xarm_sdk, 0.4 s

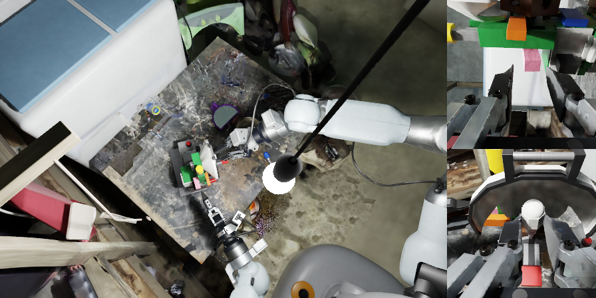R 646 -190 264, 56 66 -51, 76 -64 0, 19. L 621 -81 192, 90 -44 -1, -1 -1 -100, 31. Camera 483 17 1099, 17 -28 -94, -85 -53 0
right.set_servo_cartesian([645.6, -190.3, 264.0, 179.6, -59.5, 50.2])
right.set_gripper_position(178)
left.set_servo_cartesian([621.4, -80.7, 192.5, -90.4, -0.9, -115.9])
left.set_gripper_position(283)

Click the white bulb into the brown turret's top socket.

right.set_servo_cartesian([656.7, -181.0, 266.6, 179.8, -59.9, 49.6])
right.set_gripper_position(0)
left.set_servo_cartesian([621.4, -80.7, 192.6, -90.3, -0.9, -115.9])
left.set_gripper_position(284)
